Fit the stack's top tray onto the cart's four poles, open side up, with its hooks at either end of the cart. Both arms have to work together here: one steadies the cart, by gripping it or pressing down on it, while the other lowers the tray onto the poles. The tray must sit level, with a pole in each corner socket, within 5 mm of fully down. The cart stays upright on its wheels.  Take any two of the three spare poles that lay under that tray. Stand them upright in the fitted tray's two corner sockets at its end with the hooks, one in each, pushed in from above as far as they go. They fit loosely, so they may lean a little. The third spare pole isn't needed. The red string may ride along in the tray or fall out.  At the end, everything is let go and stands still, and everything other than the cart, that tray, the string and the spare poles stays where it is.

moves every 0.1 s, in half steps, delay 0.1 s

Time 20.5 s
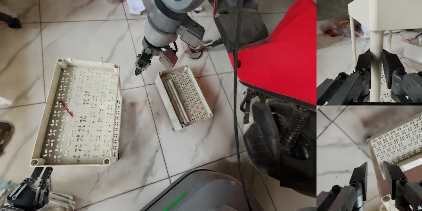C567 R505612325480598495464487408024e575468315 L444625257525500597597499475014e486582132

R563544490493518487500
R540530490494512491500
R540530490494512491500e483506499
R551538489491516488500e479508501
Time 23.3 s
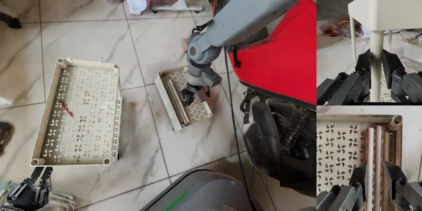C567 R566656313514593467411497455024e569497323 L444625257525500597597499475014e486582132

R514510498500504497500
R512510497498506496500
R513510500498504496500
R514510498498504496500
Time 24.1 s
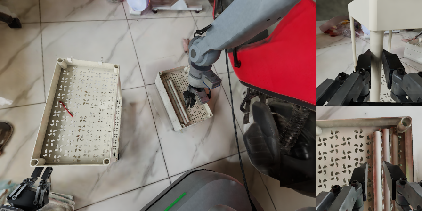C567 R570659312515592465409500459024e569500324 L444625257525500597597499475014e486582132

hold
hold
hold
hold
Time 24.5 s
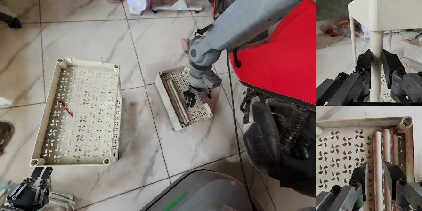C567 R570659312515592465409499459024e570502324 L444625257525500597597499475014e486582132

hold
R499522502
R499538502
R500540500
R497526500
R496522502
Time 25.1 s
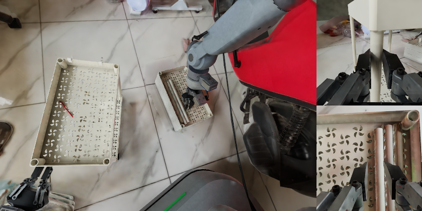C567 R571665312516592465409500459024e569507324 L444625257525500597597499475014e486582132

R496522502
R497520500
R497514500
R494512501
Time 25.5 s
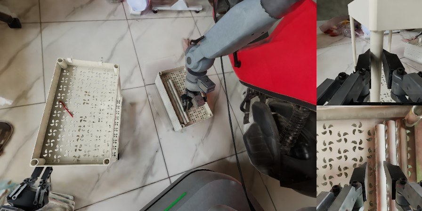C567 R571669312516592465409500459024e569510324 L444625257525500597597499475014e486582132

R496514502
R496516502
R499516502
R496510499500500503476
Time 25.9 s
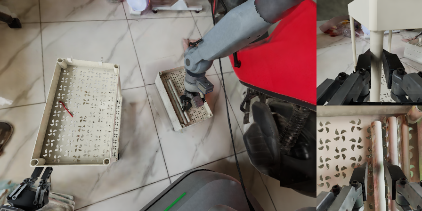C567 R571672312516592465409500459024e568513324 L444625257525500597597499475014e486582132

R496504499500500503476
R499500502500500500486e491498498
R499500502500500500487e490498497
R499500502500500500487
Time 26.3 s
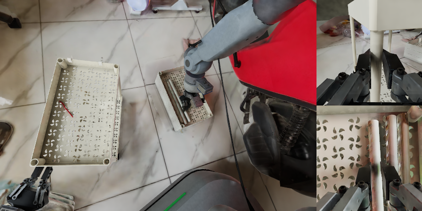C567 R570672312515592465409499459013e568513324 L444625257525500597597499475014e486582132

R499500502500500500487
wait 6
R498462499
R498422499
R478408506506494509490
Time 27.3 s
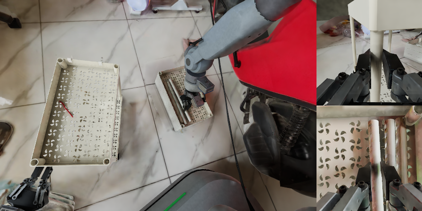C567 R570665313515592465409499459011e568506324 L444625257525500597597499475014e486582132

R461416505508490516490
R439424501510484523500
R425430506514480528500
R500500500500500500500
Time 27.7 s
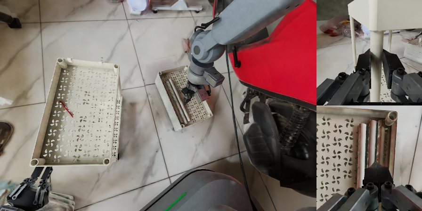C567 R559650315504596474415490448000e571492323 L444625257525500597597499475014e486582132

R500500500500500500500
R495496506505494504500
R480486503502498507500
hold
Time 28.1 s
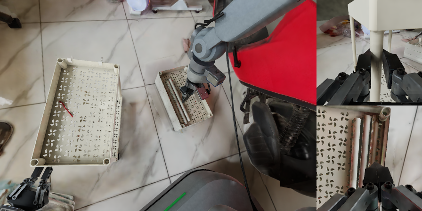C567 R559650315504596474415490448000e572489323 L444625257525500597597499475014e486582132

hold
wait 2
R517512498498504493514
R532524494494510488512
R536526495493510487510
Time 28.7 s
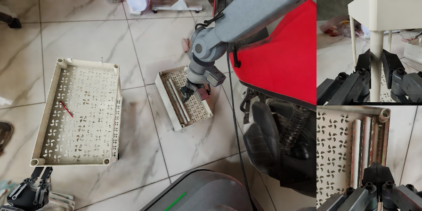C567 R561652314506596471413491452010e572491323 L444625257525500597597499475014e486582132

R523516500496504492500
R516512502498504493513
R518514499498506493512
R520514500498504493508
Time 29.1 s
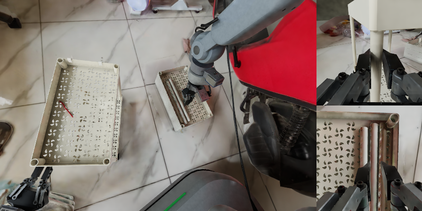C567 R565655314510594468411495456022e571495324 L444625257525500597597499475014e486582132

R517512498498504493500
R514510498498504493500
R514510498496502495500e508514503
R516510499498502496500e510514503
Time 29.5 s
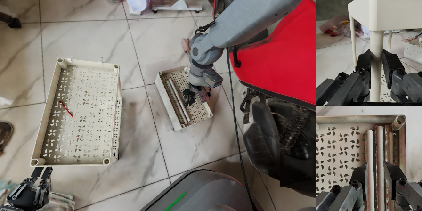C567 R568657313513593466409497458023e570498324 L444625257525500597597499475014e486582132

R513508500498504496500
R506504499
hold
hold
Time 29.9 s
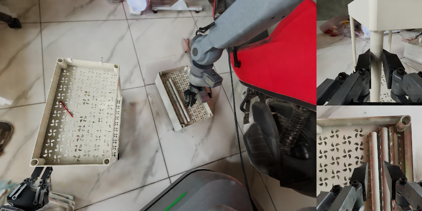C567 R570658313514593465409498460023e571500324 L444625257525500597597499475014e486582132

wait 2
R502524501
R502542501
R503544500
R500526503
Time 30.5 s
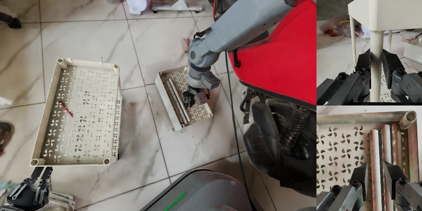C567 R570664313514592465408499460023e570505324 L444625257525500597597499475014e486582132

R499522504
R498522503
R500522500
R499516502
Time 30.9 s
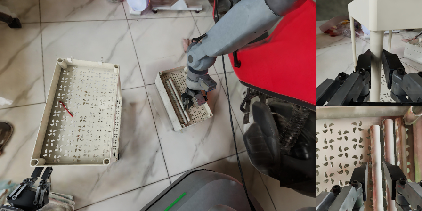C567 R570668313514592465408499460023e570509324 L444625257525500597597499475014e486582132

R499514502
R496514502
R497516500
R497516500
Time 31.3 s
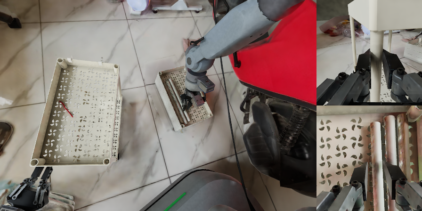C567 R570671313514593465409499460023e569512324 L444625257525500597597499475014e486582132

R499510502
R499504502502498501477
R499500502502498501477
R498500499500500500486
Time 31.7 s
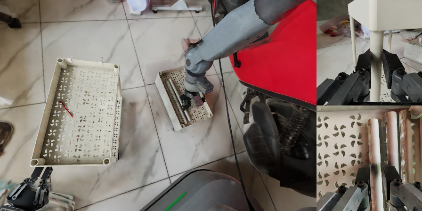C567 R570672313514593465409499459014e569513324 L444625257525500597597499475014e486582132

R497500500500500500487
R499500502500500500487
R500500500500500500487
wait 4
R500460500
R500422500
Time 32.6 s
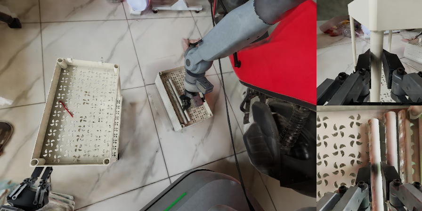C567 R570670313515593465409499459014e569509324 L444625257525500597597499475014e486582132

R480410507504494508490
R462416504508490516490
R438424503512484524490
R425428503514480528490
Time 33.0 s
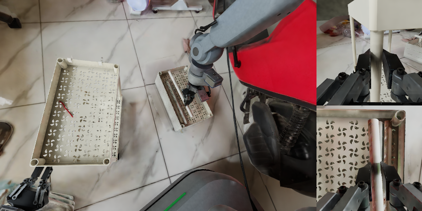C567 R563653315507596472413493452014e573493323 L444625257525500597597499475014e486582132

R416430504513480530490
R416430504513480530490
R418430505514480531490
R416430504514480531490
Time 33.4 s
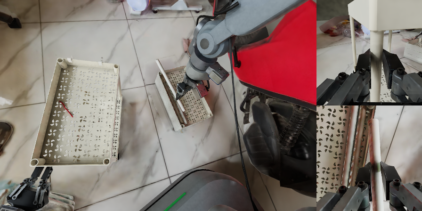C567 R546639317490598482424481438014e579479320 L444625257525500597597499475014e486582132

R416430504514478531490
R415430506514478531490
R418432505514480531490
R418432505515480529490
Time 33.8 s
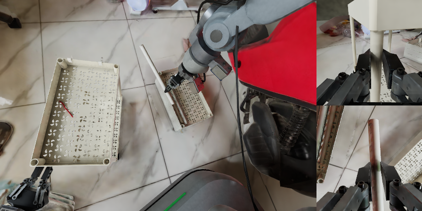C567 R529626319471595490440474424014e584470317 L444625257525500597597499475014e486582132

R418430505515480529490
R415430506516478532490e532480487
R418430505514478531490
R418430505514480531490
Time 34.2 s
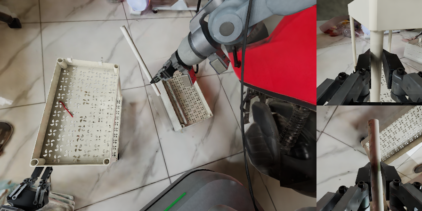C567 R512612320453588494459472413014e589466314 L444625257525500597597499475014e486582132

R416430509514480531490
R420432507515478529490
R417432510517478531490
R416434511514480531490
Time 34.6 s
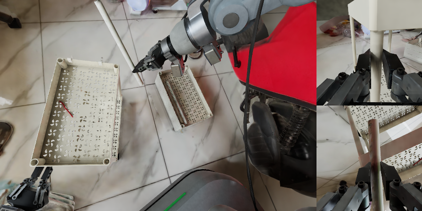C567 R495598321435576494479475405014e592465314 L444625257525500597597499475014e486582132

R424448510512482527490
R432462511512484524490
R440472507510486520490
R438478506509486517490
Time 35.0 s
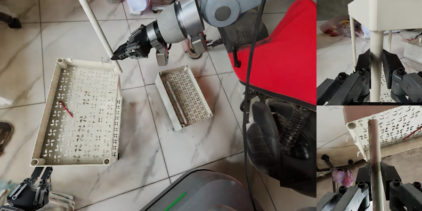C567 R481589323424564492495481402014e590467315 L444625257525500597597499475014e486582132

R432482506510486520490
R432484506510486520490
R434492507510486520490
R428494508510486520490
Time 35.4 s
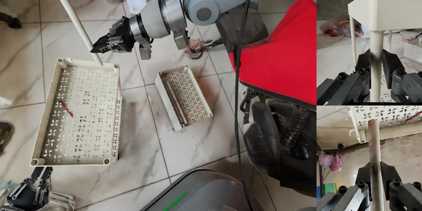C567 R469586324417555489505487401014e585472318 L444625257525500597597499475014e486582132

R427498510510488520490
R455498506506492512490
R458502506504492511490e492544514
R447502507506490515490e489556517
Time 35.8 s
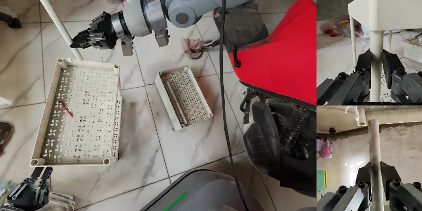C567 R456585325412545484515495401014e577481321 L444625257525500597597499475014e486582132

R446502509506492515490
R455502506504494511490
R468506503502496507490
R478512503e501538508
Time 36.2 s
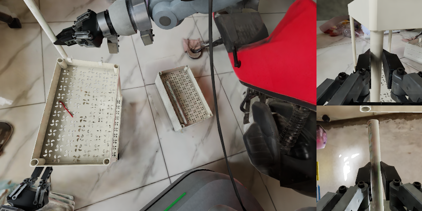C567 R447586326409538481520499402014e574489323 L444625257525500597597499475014e486582132

R483514502e508538509
R485510506500500503490
R486508505
R489510502
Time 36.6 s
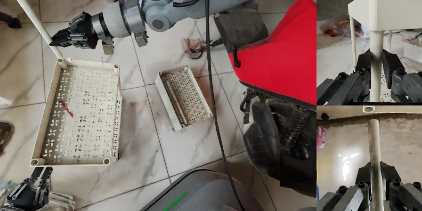C567 R444589327409537481520500402014e574495324 L444625257525500597597499475014e486582132

R487508500e505526504
R489508502e508528506
R492502504
R498500503
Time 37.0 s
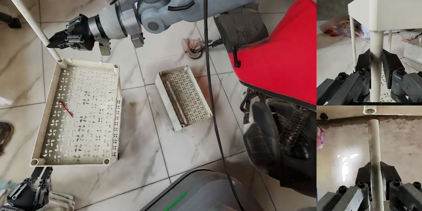C567 R441590326409537481521500402014e573498324 L444625257525500597597499475014e486582132

hold
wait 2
R499508504
R499512504
R499516502
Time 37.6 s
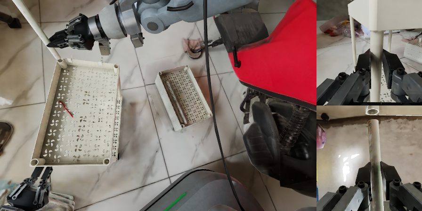C567 R442591327409537481520500402014e573500324 L444625257525500597597499475014e486582132

R498514499
R498518499e508526503
R500518497e508528503
R500518500
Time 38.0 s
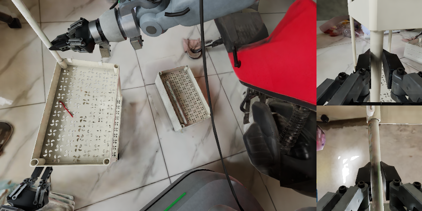C567 R441595327409537481521500402014e573503325 L444625257525500597597499475014e486582132

R499514502
R497512500
R498510499
R498512499e509522502
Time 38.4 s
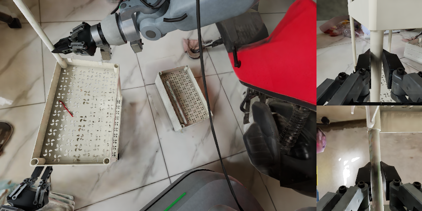C567 R441598327409537481520500402014e573506325 L444625257525500597597499475014e486582132

R498512499e512524501
R499506502
R502506501
R504506501
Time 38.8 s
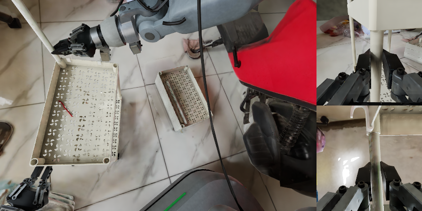C567 R441598327409536481521500402014e574508325 L444625257525500597597499475014e486582132

R504506501
R504506501
R503506500
R503506500
R503506500
R503506500
R503506500
R503506500
R503504500
R503504500
R503498500501498498531
R503492500501498498531
R500488500500500500525
R494482498500500503509
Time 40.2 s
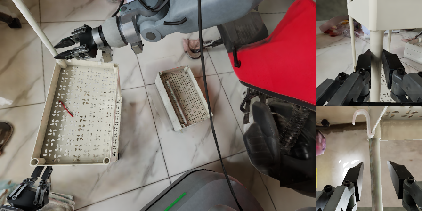C567 R442599327410539481521500402042e574508325 L444625257525500597597499475014e486582132

R494486498
R494486501
R494486501
R494488501
R494488501
R494486501
R494486498
R494488498
R494488501
R494486501
R496488499
R522476504
R548464509
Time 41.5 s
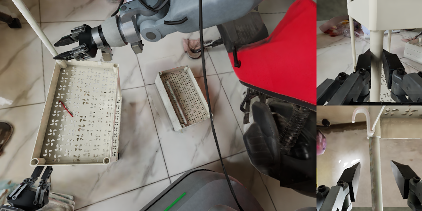C567 R443599327410539481521500402044e576507325 L444625257525500597597499475014e486582132

R549462512
R549472512498498499500
R555480517498500493500e554478498
R555482524499502492500e551478496
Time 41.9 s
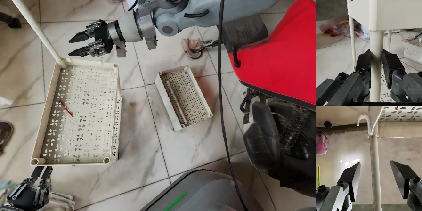C567 R457596332411542481520499402044e586502325 L444625257525500597597499475014e486582132

R547486524496500489494
R549498528495500484494
R555502540496504479495
R534494528497504488500
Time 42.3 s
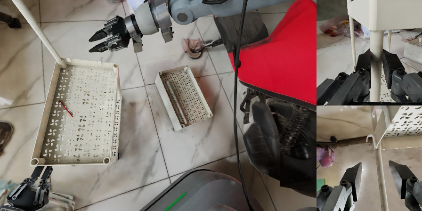C567 R469598337418553481518492402038e593498325 L444625257525500597597499475014e486582132

R531492529497502490495
R545504530495502484495
R554504544496504479500
R531494529497502488500
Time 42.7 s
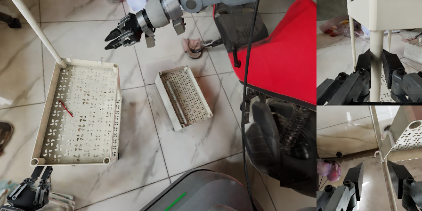C567 R479601343425563480515486402034e596494324 L444625257525500597597499475014e486582132

R531496526497504488500
R546506525495506481500
R554508531495506481500
R553508526495506481493
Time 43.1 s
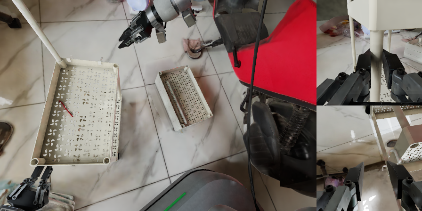C567 R489604348434572480509481402033e597491323 L444625257525500597597499475014e486582132

R557514521494510478493
R542510514495508484495
R542514504493510482500
R550520498491514478500
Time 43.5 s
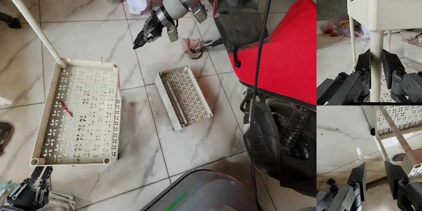C567 R501610351445581481498476403027e597489322 L444625257525500597597499475014e486582132

R536514495495510484500
R534516485495512486500
R541522479493516482500
R534520478493512487500
